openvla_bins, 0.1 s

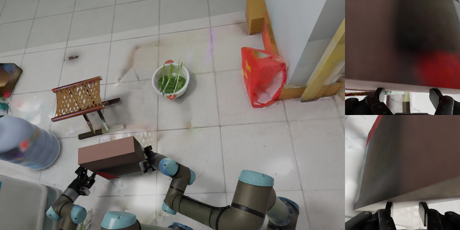R -147 225 1382, -44 -3 90, -22 -96 -15, 43. L -448 296 1411, 41 -61 68, 24 79 57, 73. Camera 1503, -19 -39 -90

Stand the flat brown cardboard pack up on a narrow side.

128 128 129 129 127 127 127 128 129 129 129 128 129 212
